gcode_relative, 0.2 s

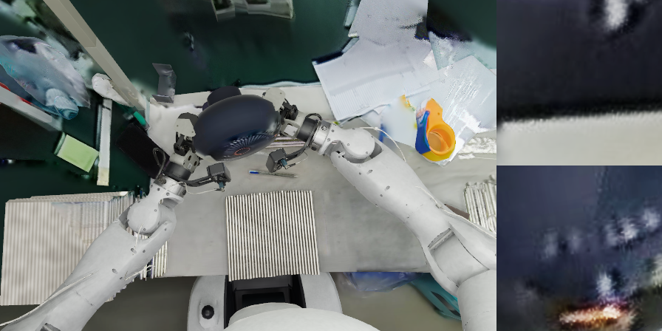R 511 6 169, 47 88 0, 20 -10 98, 121. L 476 138 169, 86 -50 -7, -18 -17 -97, 121. Camera 248 44 904, 17 -1 -99, -7 -100 0

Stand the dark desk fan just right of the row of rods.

T1 G91 G1 X-13.5 Y-14.7 Z3.8 A-0.3 B-0.1 C-2.1 S120.5
T2 G91 G1 X-9.1 Y-13.6 Z3.0 A-0.3 B-0.1 C-2.1 S120.3
